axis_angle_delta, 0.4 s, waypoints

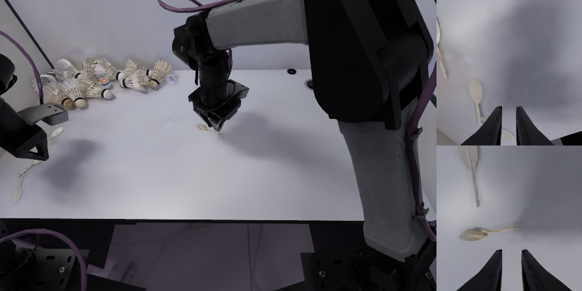R 322 -33 45, -1 0 -100, -61 -79 0, 17. L 229 358 51, 0 -1 -100, -49 -87 1, 13. Camera -51 -51 495, 57 2 -82, 1 -100 -1

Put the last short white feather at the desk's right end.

right position: 6.5 -0.6 -2.2; rotation: -0.04 0.09 0.99 0.8; gripper: 1.8
left position: 0.0 0.0 0.0; gripper: 1.4
